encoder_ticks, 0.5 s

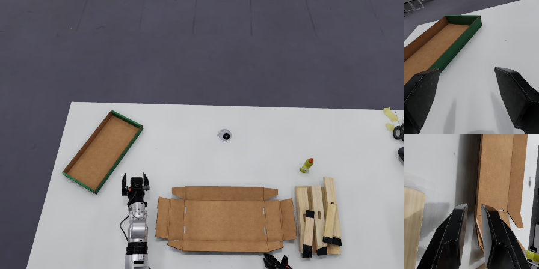R joints 53 -90 25 -43 -25 7 -24, 128 -155 53, 63 47 -61, 69 2 72, 14. L joints -16 34 -1 12 -17 26 5, 405 303 77, 91 22 -35, 12 -95 -28, 59. Camera 42 37 1137, 45 2 -89, 1 -100 -2
2656,1025,2331,1560,1764,2130,1776,14,1870,2430,2036,2186,1849,2339,2108,59

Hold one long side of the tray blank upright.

2502,1151,2302,1490,1887,2253,1918,15,1727,2562,1869,2270,1864,2348,1758,60
